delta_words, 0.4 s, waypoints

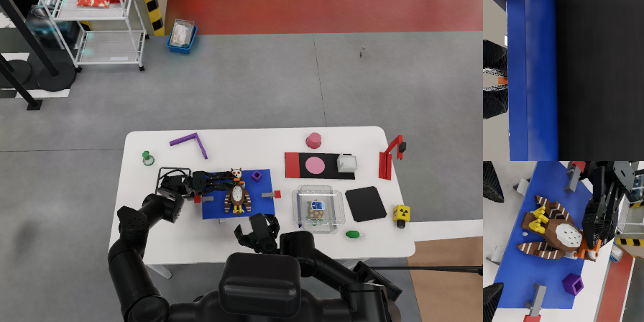R 42 1169 357, -24 66 71, 92 -7 37, 95. L -13 1132 495, 100 0 9, -9 -2 100, 9. Camera 1280, 0 89 45, 100 -1 0

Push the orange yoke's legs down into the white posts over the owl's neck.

R right 1 tipaway 0 L left 1 down 5 tipnear 1 tipleft 1 close 9
